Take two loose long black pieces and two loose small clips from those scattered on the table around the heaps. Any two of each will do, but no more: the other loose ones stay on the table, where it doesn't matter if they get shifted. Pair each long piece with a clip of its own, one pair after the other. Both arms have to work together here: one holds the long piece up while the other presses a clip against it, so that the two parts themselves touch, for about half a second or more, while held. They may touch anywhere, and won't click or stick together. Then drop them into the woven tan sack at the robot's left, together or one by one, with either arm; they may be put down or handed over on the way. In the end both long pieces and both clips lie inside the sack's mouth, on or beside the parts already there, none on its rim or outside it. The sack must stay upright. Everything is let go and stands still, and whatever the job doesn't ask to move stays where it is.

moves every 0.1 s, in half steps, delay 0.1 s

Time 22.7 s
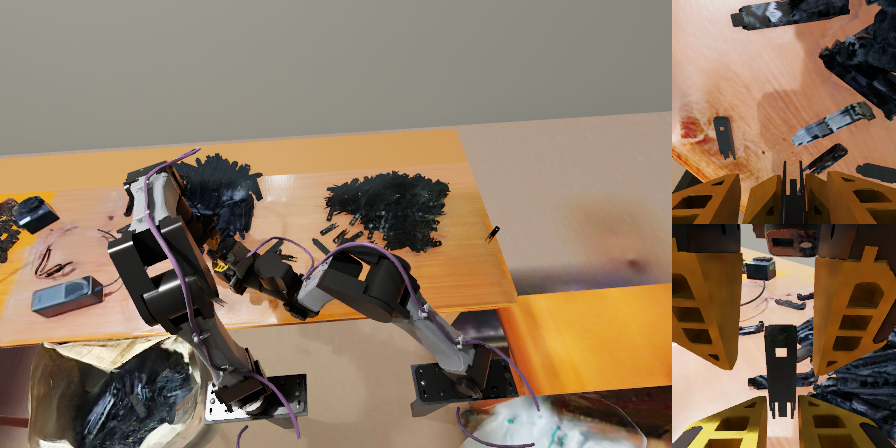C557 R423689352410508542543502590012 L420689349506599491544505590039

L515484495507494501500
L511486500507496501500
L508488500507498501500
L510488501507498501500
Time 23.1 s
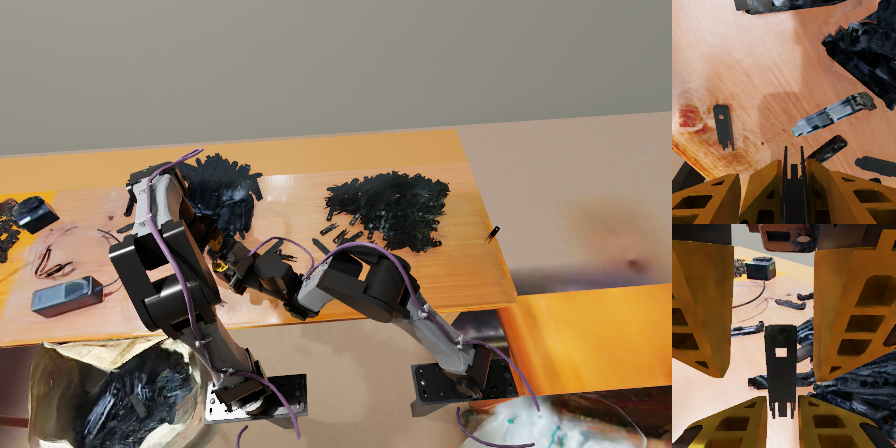C557 R423689352410508542543502590012 L421688348506599491542505591039

L508488500507498501500
L507488501507498501500
L503490503506500500500
L502496504
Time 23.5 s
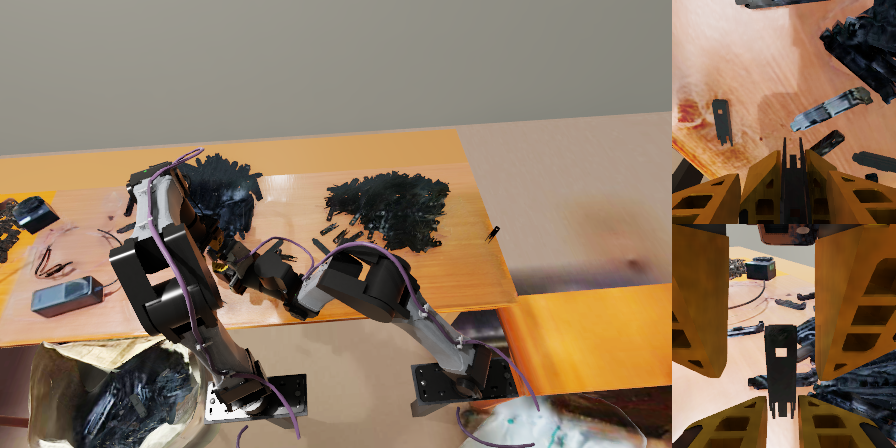C557 R423689352410508542543502590012 L422687348506600494541504591039

hold
hold
hold
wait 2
L500502500500500500461
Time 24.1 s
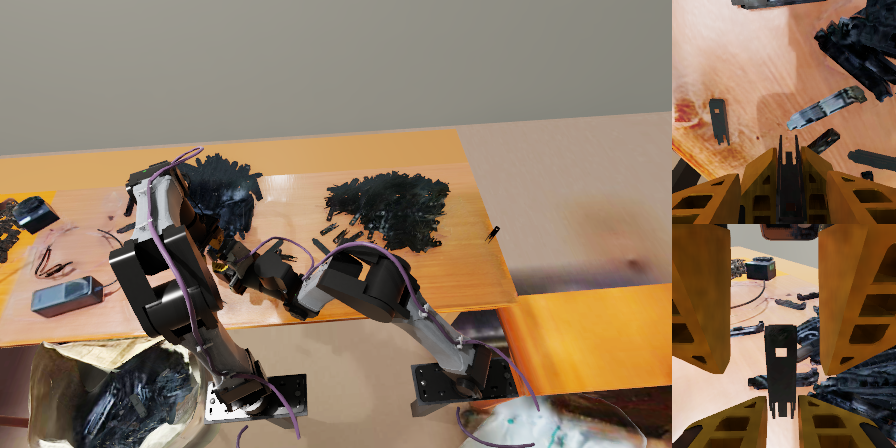C557 R423689352410508542543502590012 L423686349506600495541502591039

L500502500500500500461
L500502500500500500482
L500502497499500501490
L498502496499500501490
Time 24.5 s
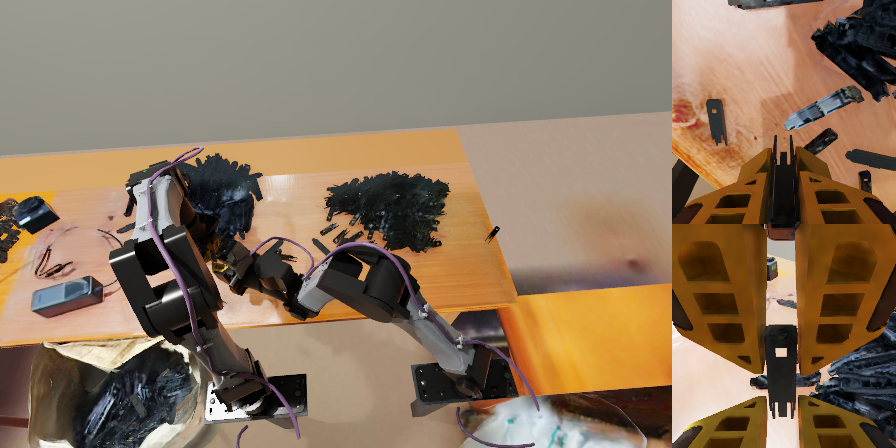C557 R423689351409508542542502591012 L423686349506600495541501591011

L498502496499500501490
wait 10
R500498503500502500523
R500498503500502500523
R500498503500502500519
hold
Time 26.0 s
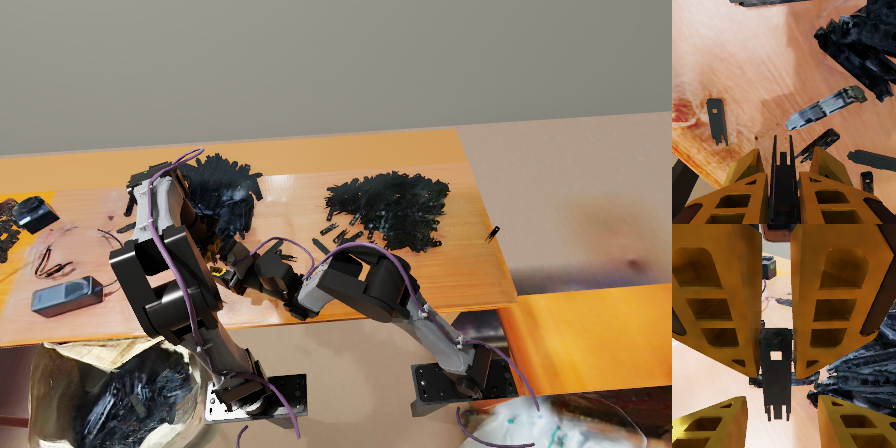C557 R423689351410508542542502591033 L423687348506600495541502591011

hold
hold
R524498489499500499500 L480494507
R550496478497502494500 L461492510
R575498468483514471500 L430492490
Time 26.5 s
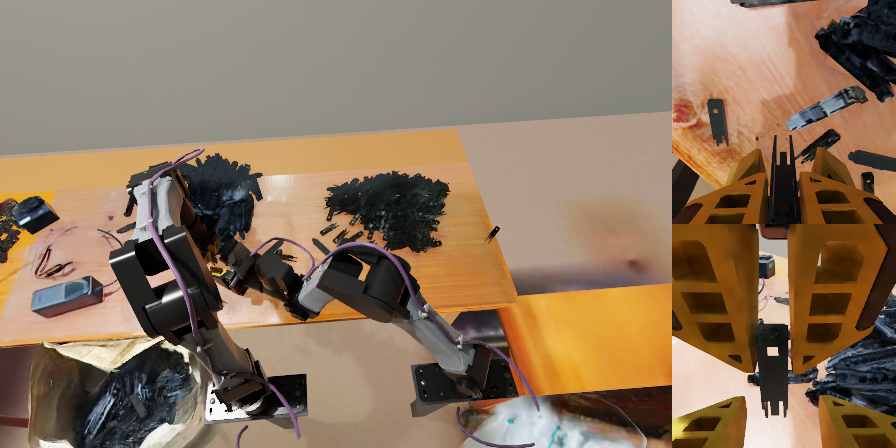C557 R425691351410510543543502590033 L422686349506600496541502591012

R582472470474526454500 L405496465
R579456470463534442500 L400510411497498506490
R588476466455538431500 L403512378502496515490
R606532467441542416500 L414514354505494527490
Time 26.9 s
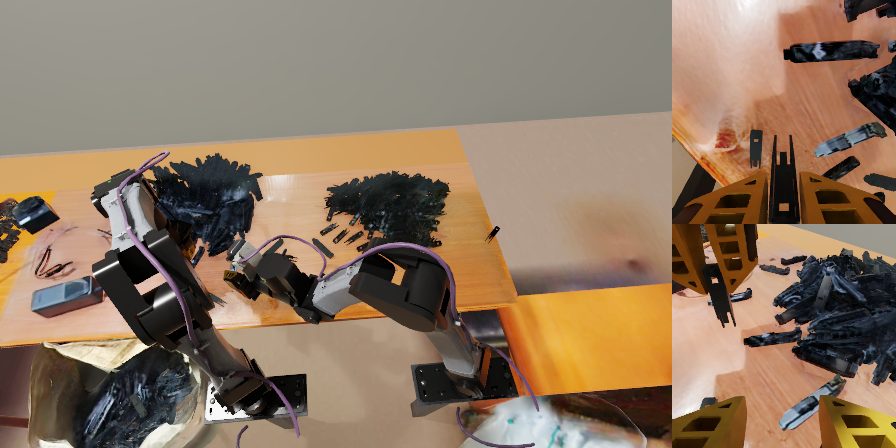C557 R435684347418530549552502585033 L409686341504600497536501593012

R620566469432546408500 L410500355516494539490
R633574464425546407500 L402498364519494547490
R644562455421546409500 L395502366518494549490
R649550450418546414500 L391506367514494550490
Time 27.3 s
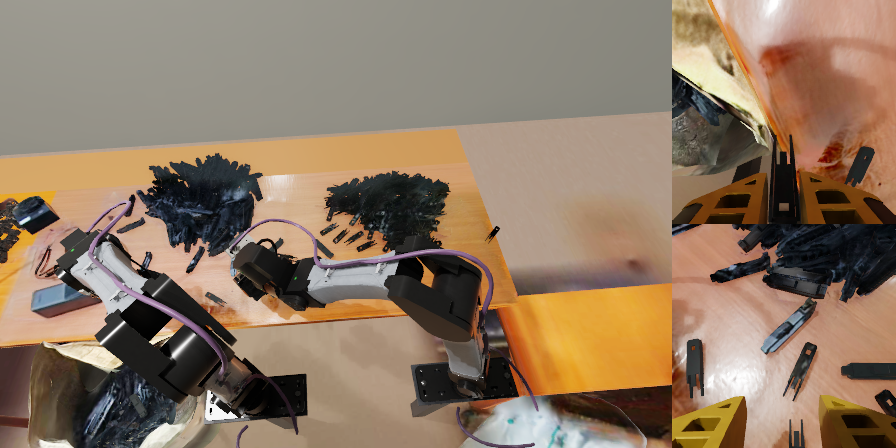C557 R446688344445568548568504573033 L398687313491600501526502597012

R652552447414548419500 L391504367512496552490
R645576446413544423500 L391522373511498553490
R642596440412540425500 L391538379511498556490
R620588437422530437500 L404582415510500558490
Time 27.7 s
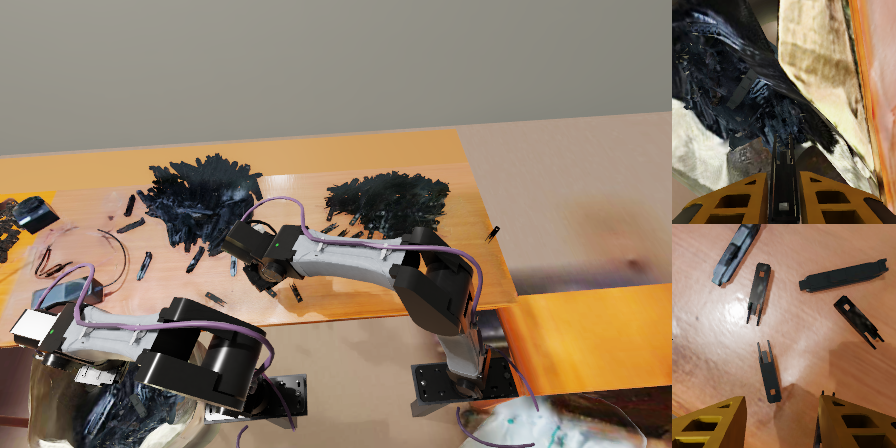C557 R459690342475592530582504556033 L387692287472596501512502599012

R595562438434524451500 L413610447508500562490
R567532445452516467500 L421618485508504556490
R548516454466512477500 L421606501508504551490
R541510461475508483500 L412564504505504548490
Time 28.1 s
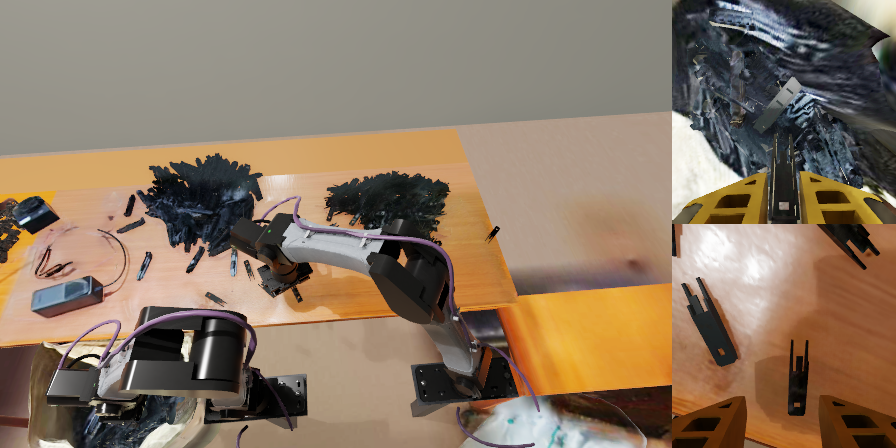C557 R468699339494599510588501547033 L386715277462592501507502600012

R535510467479506484500 L412536504505504545490
R533510470481506485500 L421502503503504541490
R533508473482506484500 L436488504504504534490
R530508476484504485500 L453482503504504525490
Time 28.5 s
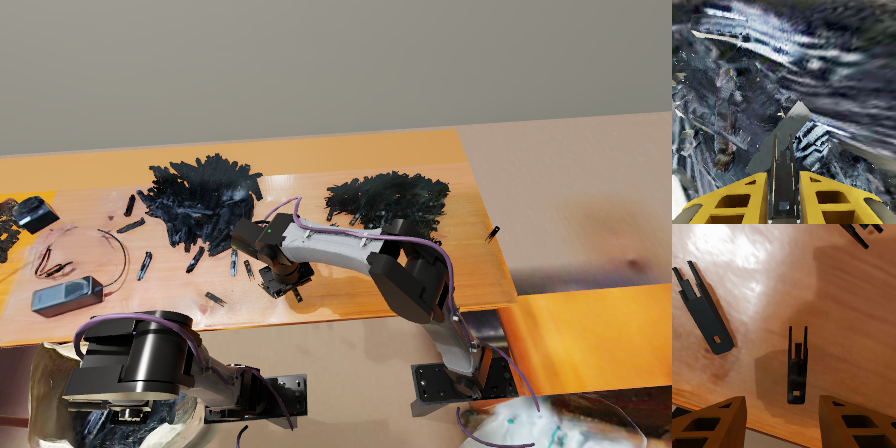C557 R469699337496600506589501546033 L380725277452588501507502600012

R526508483488502486500 L466486504505504518490
R522506488493502490500 L475492504505504513490
R514502494495500493500 L479494505506504511490
R506500497 L482496505505504510490
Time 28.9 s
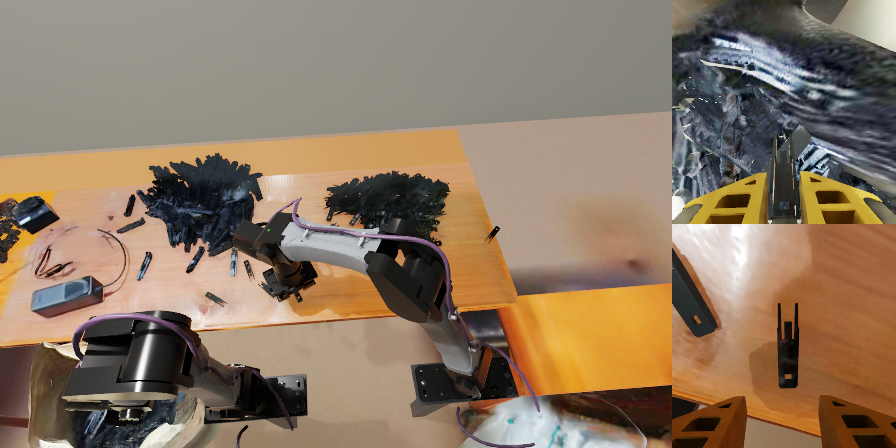C557 R472700334501600501590499544033 L377723277447585502507502600012

L486496503502504507490
L490496502
L494498500
hold
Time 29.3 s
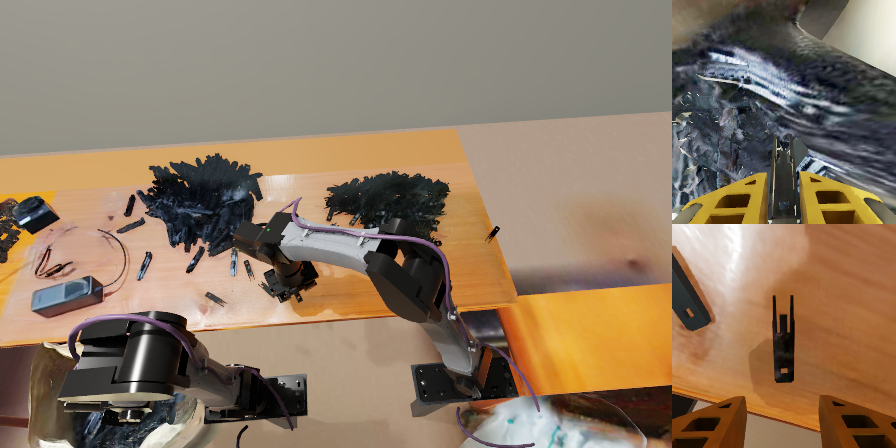C557 R473700334502600500590498544033 L375722278444583504509501600012

hold
hold
hold
L501500499500498500526
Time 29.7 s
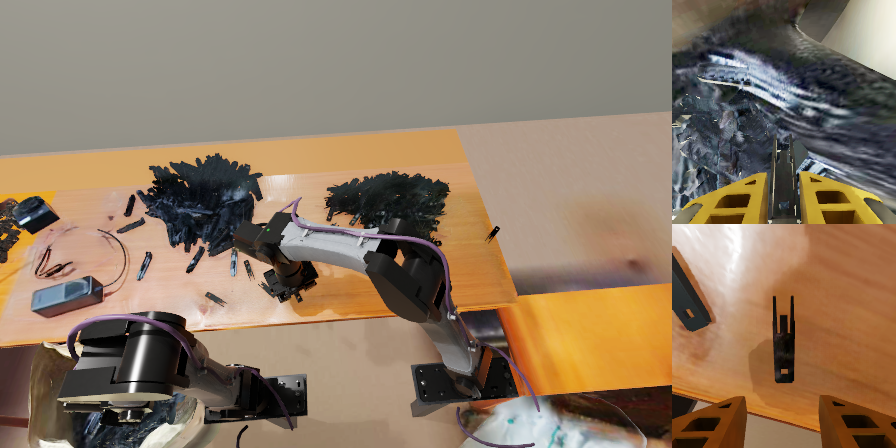C557 R473700334502600500590498544033 L374722278444583504509501600012

L501500499500498500526
L501500499500498500521
hold
hold
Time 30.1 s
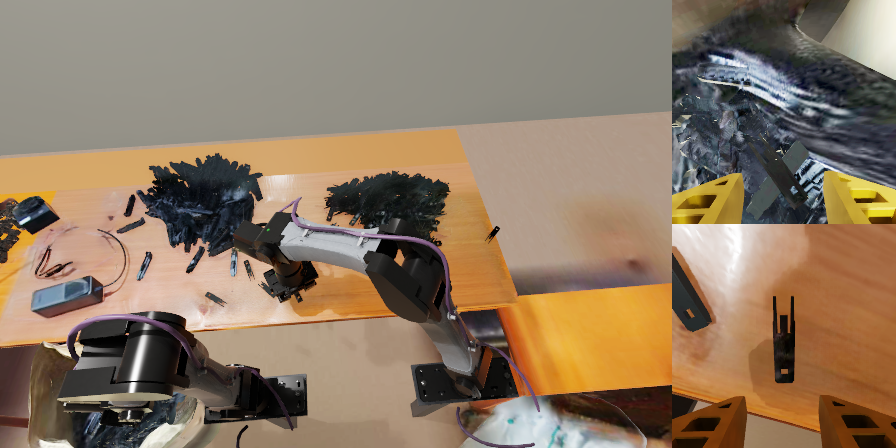C557 R473700334502600500590498544033 L374722278444583504509501600037

hold
hold
L501470499
L500438500
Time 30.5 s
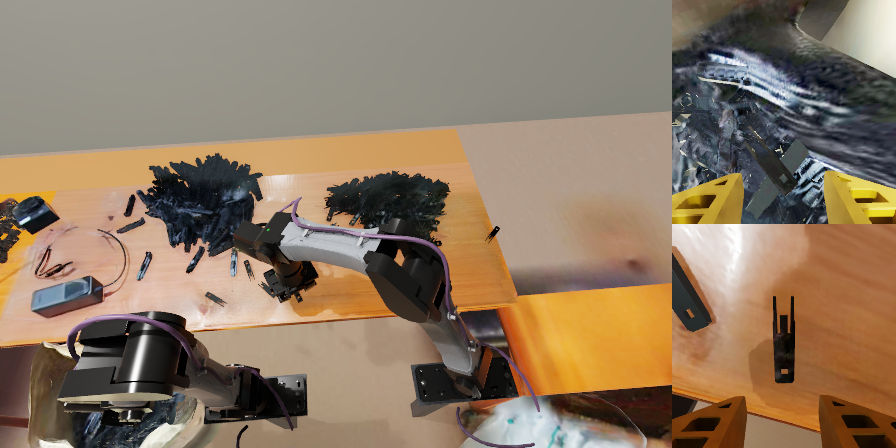C557 R473700334502600500590498544033 L375723278444583504510501600037

L500386503498516493500
L497348506498534485500
L502346540495558473500
L526370578490578458500
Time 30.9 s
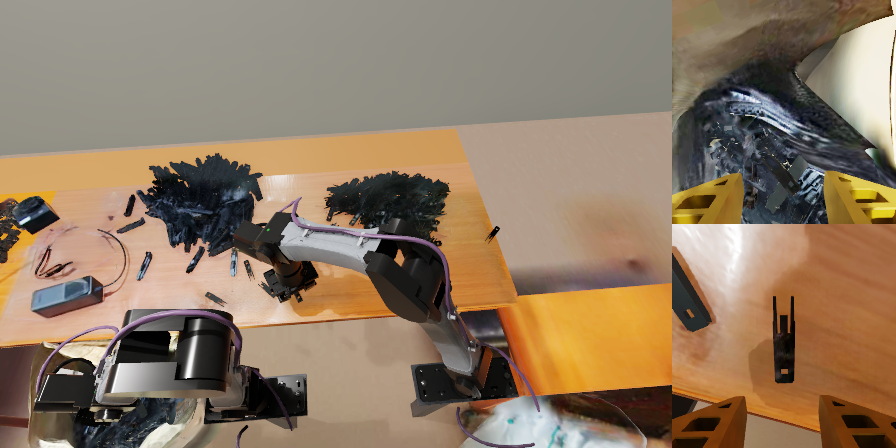C557 R473700334502600500590498544033 L369703277440580506515504599037

L551436631485592445500
L561478664482598440500
L559518673476596443500
L551526666472592450500
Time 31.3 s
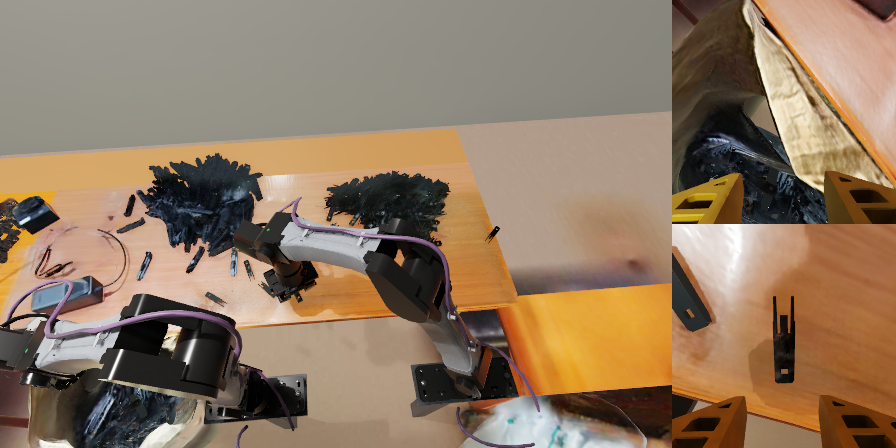C557 R473700334502600500590498544033 L366688298459589521556506582037

L538518657469590460500
L526510652466588469500
L520514643462588476500
L524522636457588479500
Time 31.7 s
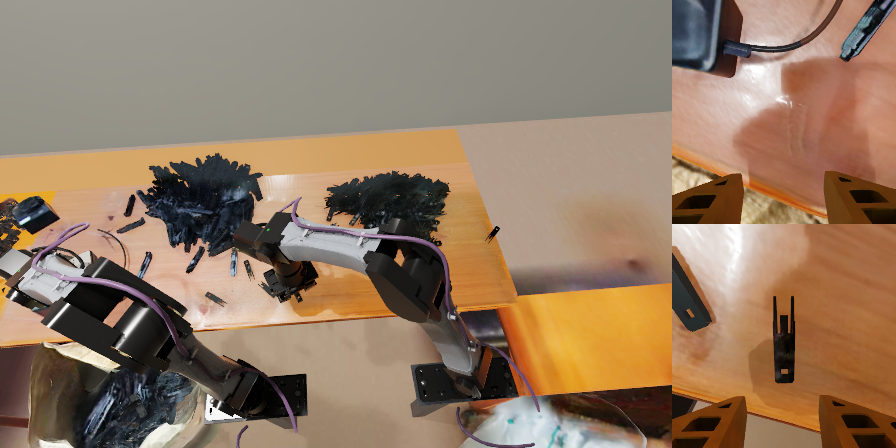C557 R473700334502600500590498544033 L367692329484596523589504546037

L528532615455582484500
L528538594456576486500
L531536555460560488500
L527532530464548489500
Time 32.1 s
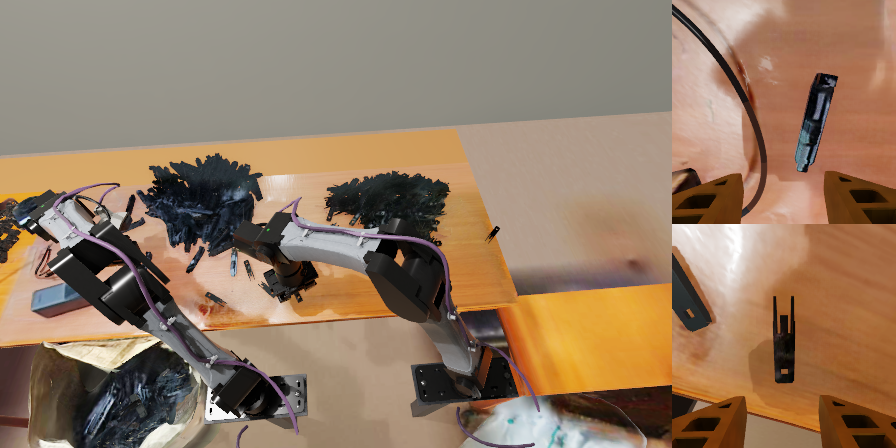C557 R473700334502600500590498544033 L366698354493599513600506506037

L528518499473530488500
L526506483480518490500
L524498473483510489500
L522496476484508491500
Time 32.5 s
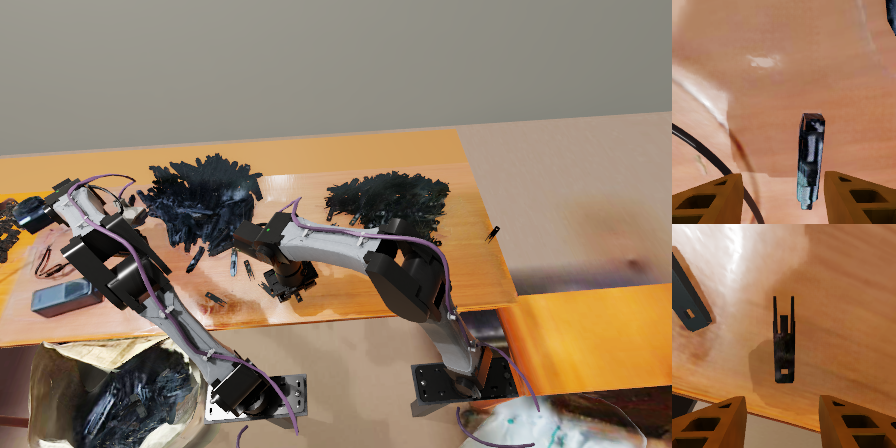C557 R473700334502600500590498544033 L367701359495600506599505491037

L522496479487506491500
L520496481488506492500
L521500484488504492500
L518502486491502492500
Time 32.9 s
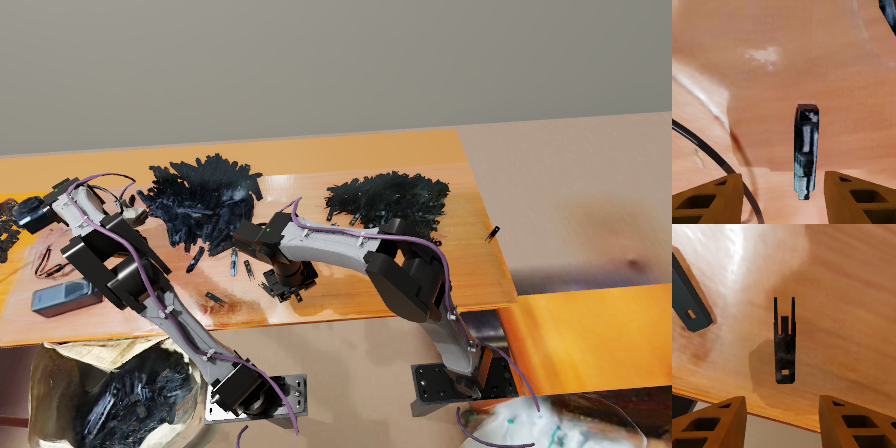C557 R473700334502600500590498544033 L368701358496600504599504489037

L512502490493502493500
L510502493496500496500
L507502495
hold
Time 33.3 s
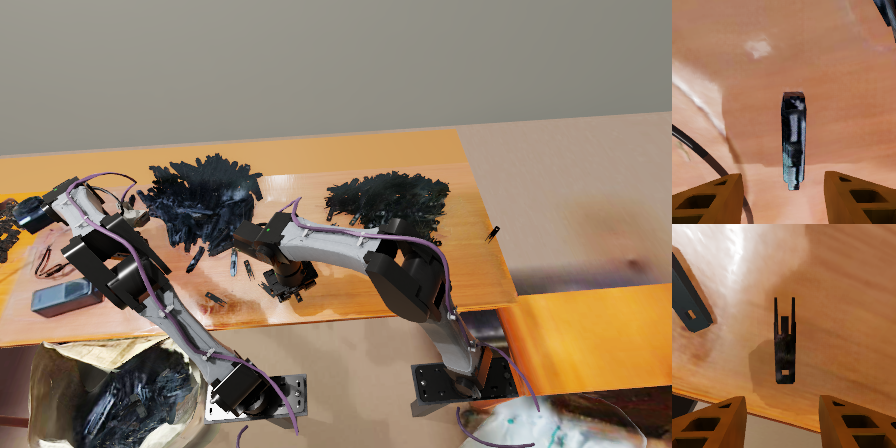C557 R473700334502600500590498544033 L370701356499600501599501488037

hold
hold
R503508500 L506508497
R504516501 L512516492
R506526500 L511524494
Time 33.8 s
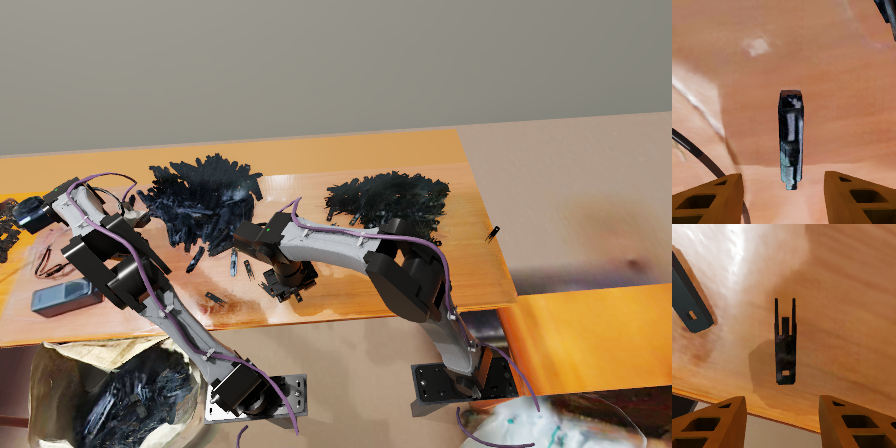C557 R472700334501600500590499544033 L371702355501600499599499488037

R510538498 L501520501504500504500
R514544497 L488508513510500509500
R514544497 L484506518512500511500
R513536498 L485502516509500511500
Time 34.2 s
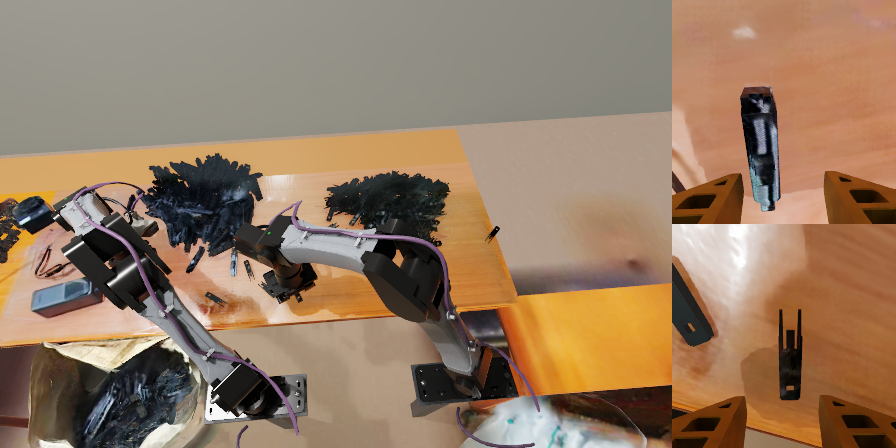C557 R472703335500600501589500545033 L373708353504600496599495488037

R514530497 L485500516509500511500
R514524497 L485498513509500511500
R515524495 L488498513509500508500
R515520495 L486494515509500508500
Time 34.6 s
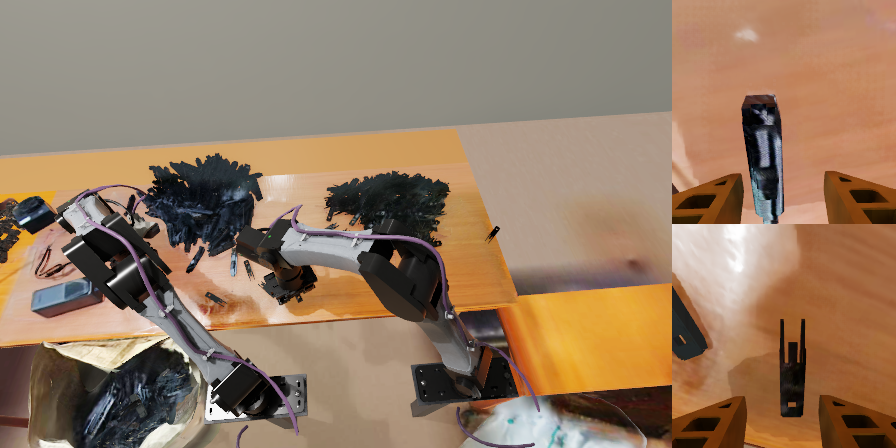C557 R471706335499600501589500545033 L373710353503600496599497488037

R517520494 L486490515509500508500
R518518495497502494500 L486490515509500508500
R518516495497502494500 L485490513509500508500
R520516493497502494500 L485490513507500510500
